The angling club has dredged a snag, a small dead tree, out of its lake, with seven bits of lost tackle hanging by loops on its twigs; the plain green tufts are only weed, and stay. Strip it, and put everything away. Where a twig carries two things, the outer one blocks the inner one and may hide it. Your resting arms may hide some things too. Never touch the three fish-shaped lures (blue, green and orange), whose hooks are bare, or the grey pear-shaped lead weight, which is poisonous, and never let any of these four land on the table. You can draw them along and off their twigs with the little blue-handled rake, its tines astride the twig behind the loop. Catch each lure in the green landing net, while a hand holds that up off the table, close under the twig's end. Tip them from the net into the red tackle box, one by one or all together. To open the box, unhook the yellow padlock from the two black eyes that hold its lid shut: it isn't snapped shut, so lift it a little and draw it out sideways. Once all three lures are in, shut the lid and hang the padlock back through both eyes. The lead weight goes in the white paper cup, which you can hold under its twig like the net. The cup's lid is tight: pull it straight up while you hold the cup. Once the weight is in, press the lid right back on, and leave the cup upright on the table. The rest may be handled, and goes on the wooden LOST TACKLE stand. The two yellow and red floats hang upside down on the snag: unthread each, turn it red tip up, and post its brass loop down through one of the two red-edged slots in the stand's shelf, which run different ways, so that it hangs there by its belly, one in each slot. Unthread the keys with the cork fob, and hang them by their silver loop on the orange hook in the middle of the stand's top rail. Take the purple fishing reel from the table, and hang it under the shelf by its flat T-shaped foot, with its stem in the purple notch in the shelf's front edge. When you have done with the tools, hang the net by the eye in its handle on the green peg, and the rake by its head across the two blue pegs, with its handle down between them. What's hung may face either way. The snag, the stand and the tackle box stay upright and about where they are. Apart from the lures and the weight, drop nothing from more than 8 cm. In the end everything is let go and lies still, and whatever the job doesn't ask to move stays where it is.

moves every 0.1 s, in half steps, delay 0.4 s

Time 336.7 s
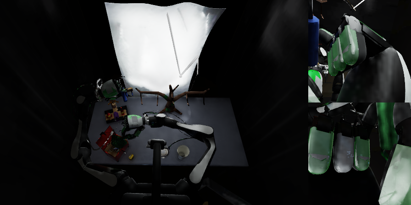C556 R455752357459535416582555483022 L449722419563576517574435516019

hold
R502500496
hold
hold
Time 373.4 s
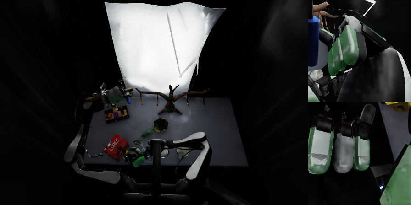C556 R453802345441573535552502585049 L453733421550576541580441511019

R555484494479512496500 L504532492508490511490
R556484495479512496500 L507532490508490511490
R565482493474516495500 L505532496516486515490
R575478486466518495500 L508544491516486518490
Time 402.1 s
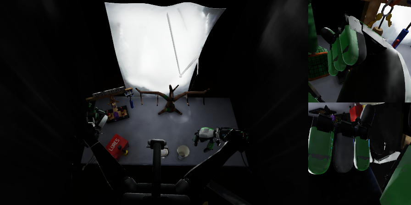C556 R574783350446548431576492435050 L389770414435517574576510564042

L536502461490510503506
L541502472487512502508
L555504474483518500508
L566504471481520502507
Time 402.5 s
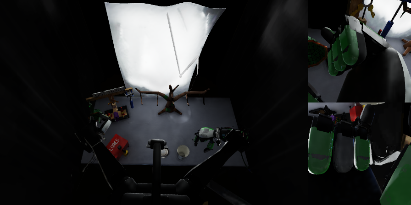C556 R574783350446548431576492435050 L398770404439521577579512560044

L567506472481520502509
L569508475482520499508
L567508479483520498507
L567508479484520499509
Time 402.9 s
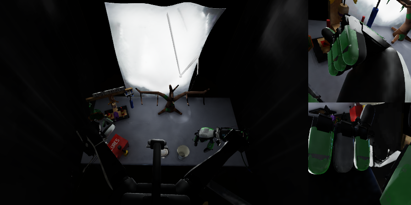C556 R574783350446548431576492435050 L407770398447527580585518550047

L569510478483522500508
L566512481483522498507
L564512479484522499509
L566512478484522499508
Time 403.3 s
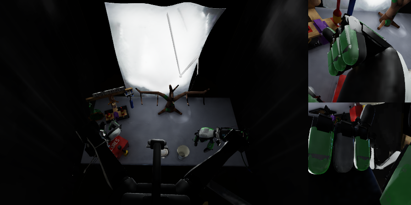C556 R574783350446548431576492435050 L420773393459538583591523535051

L565512476486522498507
L563514477488522497509
L565518476486524498509
L563516477486522498508
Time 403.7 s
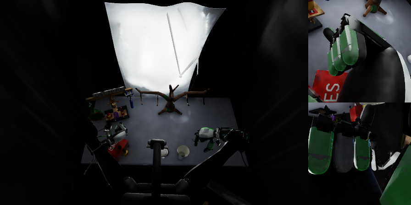C556 R574783350446548431576492435050 L433776389472548583595525518055

L563516477489522498509
L564518479490524497508
L562520479490524497507
L566522481489524496509
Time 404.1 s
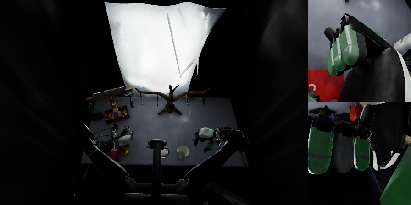C556 R574783350446548431576492435050 L445779384486557581597523501059

L570526483489524496509
L571524484490526497508
L572526483490526497509
L575524486492524496508
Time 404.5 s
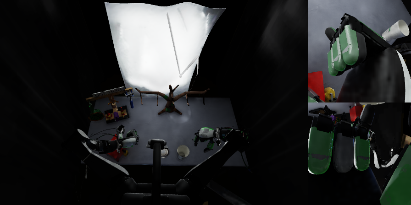C556 R574783350446548431576492435050 L457783379499564577596521484062

L578526487492524496507
L556516491496516495506
L554516489495516496506
L562524483490520497505
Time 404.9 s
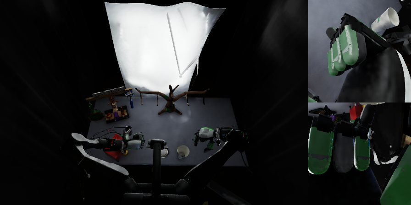C556 R574783350446548431576492435050 L470787376513570570593517467067

L575524483493524498505
L558516487495518496505
L558516484494518499505
L563522477490520500505
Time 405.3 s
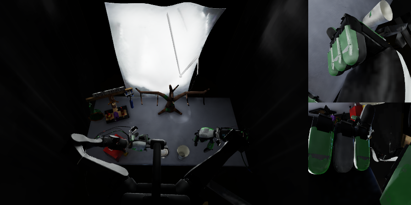C556 R574783350446548431576492435050 L481791373522574564589513455069

L575524473492524499505
L556516481493516498505
L554518475493518500505
L558524467490520503500
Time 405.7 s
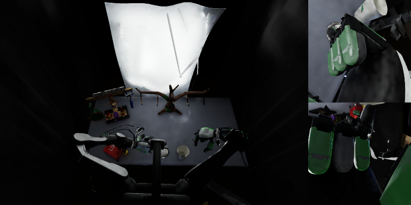C556 R574783350446548431576492435050 L491795370529577557582510444069

L566524465491524502500
L553516470493518500500
L541516474496514501500
L531518474494512502500
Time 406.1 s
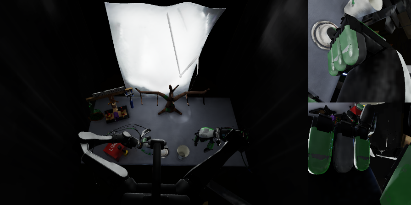C556 R574783350446548431576492435050 L501800366534581548575507435069

L528518477494512502500
L524514479494510502500
L521512484496508501500
L518510487498506501500
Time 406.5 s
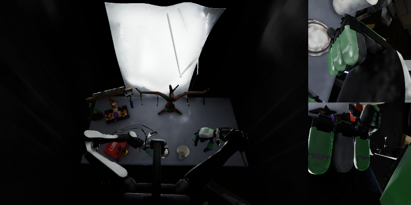C556 R574783350446548431576492435050 L509803361537584540568505427070

L514510489498506501500
L514508489498506501500
L513508490497504502500
L513506490497504500500
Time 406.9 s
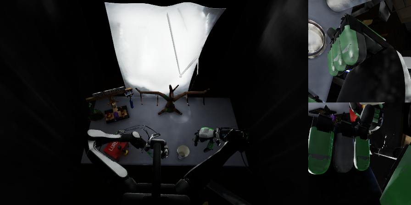C556 R574783350446548431576492435050 L513806357538586535563503423070

L510504493
L505502496
hold
hold
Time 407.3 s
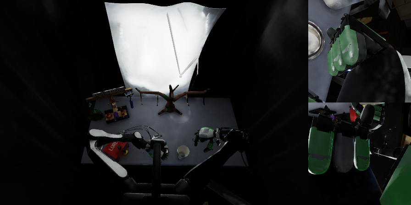C556 R574783350446548431576492435051 L514808356538587533561503421070

hold
L499518498
L498530497
L498530497
L499526498
L500522500
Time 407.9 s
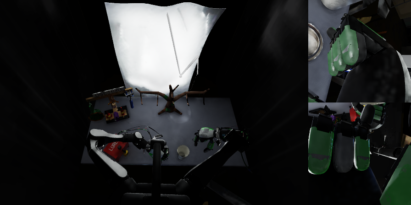C556 R574783350446548431576492435051 L515808355539586532560502420070

L499522498
L500520497
L502518499
L500518500
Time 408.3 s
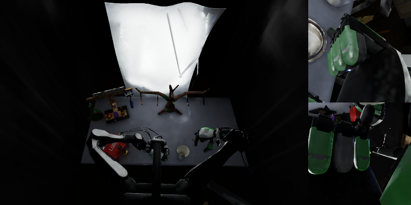C556 R574783350446548431576492435051 L515813355539586532560503420070

L500510500
L500508497
L502508499
L502506499
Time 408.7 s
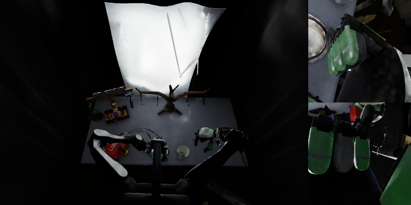C556 R574783350446548431576492435051 L515816355539586532560503420070

L500504500
hold
hold
L500502497498500501460
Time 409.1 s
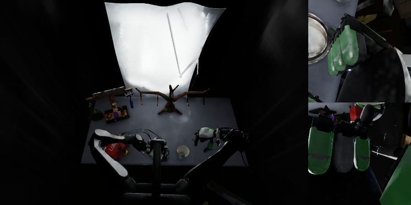C556 R574783350446548431576492435051 L515818355539586532560502420070

L500502497500500503460
L502500499500500500460
L500502500500500500460
L500502500500500500460
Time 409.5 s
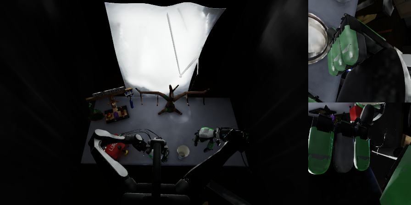C556 R574783350446548431576492435051 L515818355539586532560502420068

hold
hold
hold
hold
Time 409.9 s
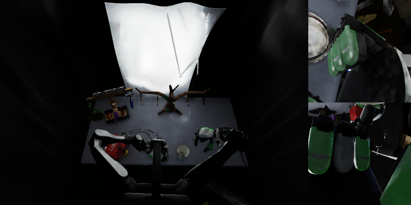C556 R574783350446548431576492435051 L515818355539586532560502420066

L500486500
L500470500
L498460501
L498454504
L509428498493510498460
L520402490486520495471
L527382490484524495484
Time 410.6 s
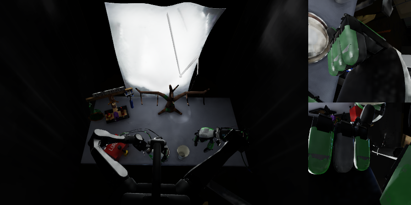C556 R574783350446548431576492435051 L515816355538587531560502420056

L500500500500500500500
L500500500500500500500
L487510490493502510500
L510472500
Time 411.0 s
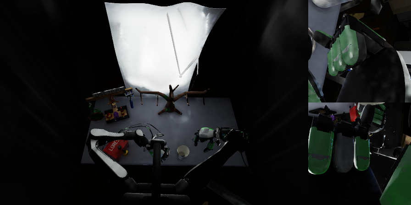C556 R574783350446548431576492435051 L517802353540589521554495416002

L504490502
hold
hold
L496504505503504498519
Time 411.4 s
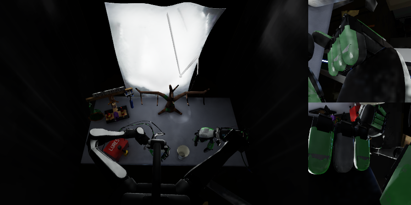C556 R574783350446548431576492435051 L517800352540590518553493415000

L496510508508510497519
L493516508509512498536
L494518509509512498530
L493518508508514497540
L493518508508514497533
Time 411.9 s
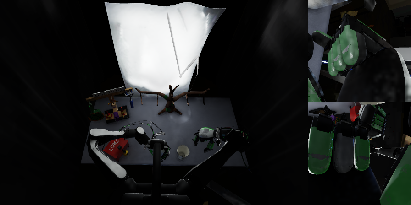C556 R574783350446548431576492435051 L518800352542589518550494414003

L493522508508514497540
L495524506506512498534
L498518504503508500525
L501516502500504500517
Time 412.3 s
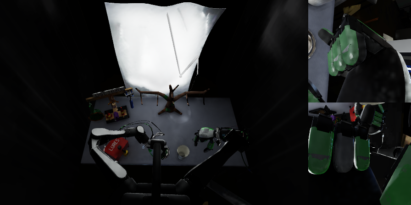C556 R574783350446548431576492435051 L516803354545587520542498409036

L502514499502502499511
L500518500500500500508
L500516500500500500506
L500516500500500500505
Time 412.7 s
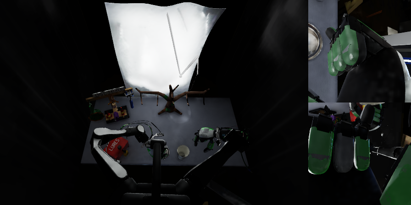C556 R574783350446548431576492435051 L515807355548586520536502407065

L500516500500500500505
L501512502500500500505
L501506502500500500505
L503500500500500500505
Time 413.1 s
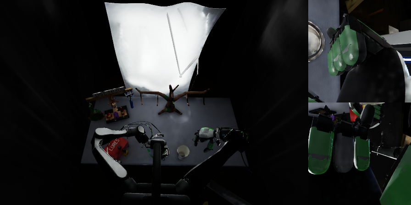C556 R574783350446548431576492435051 L515810355548585520535502406070

L500498500500500500505
L500498500500500500505
L501510502500498500505
L501518502
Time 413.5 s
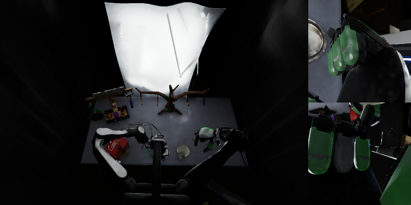C556 R574783350446548431576492435051 L515811355548585520535502406070

L500518500
L500516500
L501514502
L501516502
L501514502
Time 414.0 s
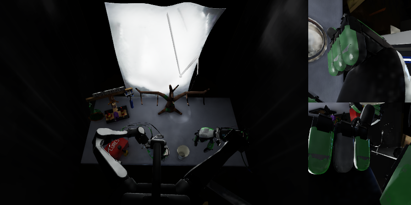C556 R574783350446548431576492435051 L515813355548586520535502407071

L502512499
L502510499
L502506499
hold
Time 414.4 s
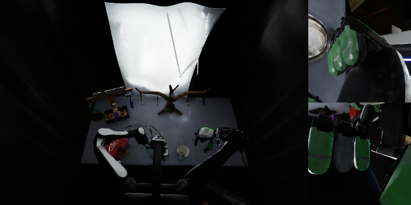C556 R574783350446548431576492435051 L515816355548586520536502407071

hold
hold
L501502502
L501504502
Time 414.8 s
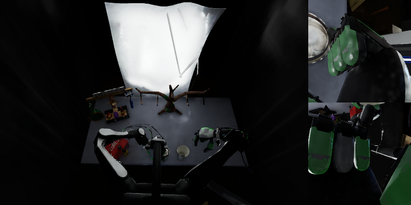C556 R574783350446548431576492435051 L515818355548586520535502407071

hold
hold
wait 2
L500502500500500500460
L500502500500500500460
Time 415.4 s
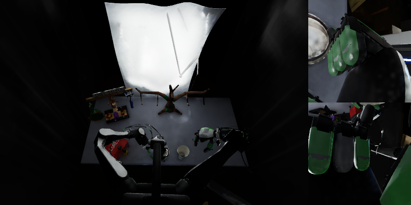C556 R574783350446548431576492435051 L515818355548585520536501407071

L500502497500502500460
L499500498500502500460
L499500498500500500460
hold
hold
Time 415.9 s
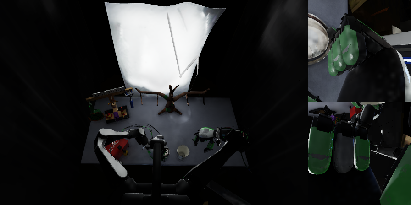C556 R574783350446548431576492435051 L516818355548585520536501407066

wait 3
L496502501
hold
L497502500500500503514
L499502498500500503513
L499502498501500502511
L497500500505502504505
L497500500507502502505
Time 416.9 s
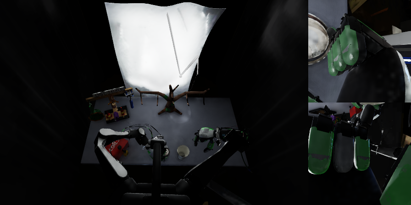C556 R574783350446548431576492435051 L516818355549585520536501407066

L497498500507500502500
hold
hold
hold
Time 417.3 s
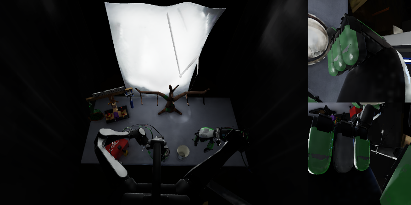C556 R574783350446548431576492435051 L516818355548585521536503407068

hold
L498500501501502502460
L498500501501502502460
L500500500500500500460
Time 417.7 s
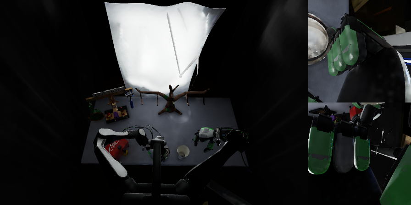C556 R574783350446548431576492435051 L516818355547585523536505407068

L500500500500500500460
L500500500500500500460
hold
hold
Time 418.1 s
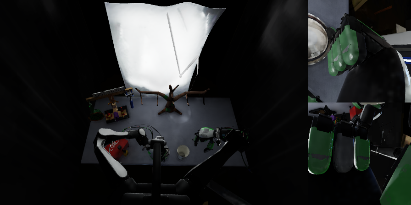C556 R574783350446548431576492435051 L516818355547585523535506407062

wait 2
L500492500
L500484500
L501470502
L503456500
L503466500
L503482500
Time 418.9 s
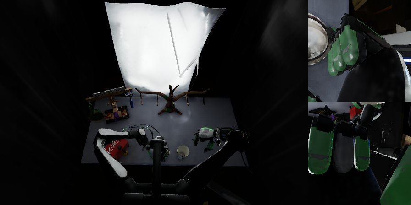C556 R574783350446548431576492435051 L515818355546586523536506407062

L503494500
L504494499
L503496498
L503496498
